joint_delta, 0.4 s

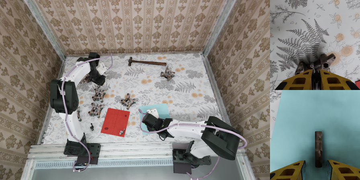R joints 63 81 30 -15 19 36, 174 -92 25, 46 18 -87, 37 -93 1, 27. L joints -5 112 90 -59 4 21, 404 257 101, 15 -8 -98, -44 -90 1, 6. Camera -152 -30 946, 52 6 -85, 7 -100 -3

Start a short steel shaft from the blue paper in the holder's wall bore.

R492526492534498497499 L500500500500500500494
